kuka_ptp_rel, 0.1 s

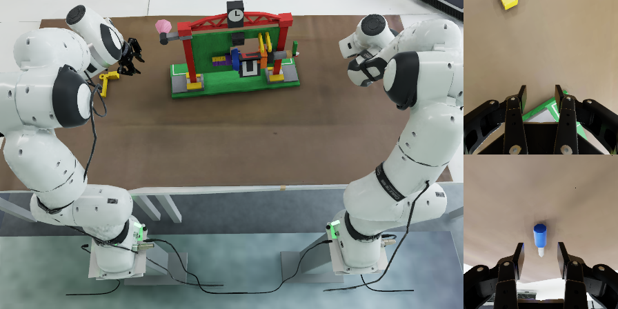R joints -3 19 -8 -123 -42 167 -117, 661 -508 52, 43 -26 -86, 53 85 0, 42. L joints -7 6 2 -129 -30 147 -47, 591 362 89, 24 -26 -94, 89 -33 31, 44. Camera -249 16 1089, 42 0 -91, -2 -100 -1

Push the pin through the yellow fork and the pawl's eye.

R: GRIP(42.8)
L: PTP_REL {A1 -0.27, A2 2.06, A3 1.61, A4 2.79, A5 5.37, A6 -2.41, A7 -7.81}
L: GRIP(44.0)
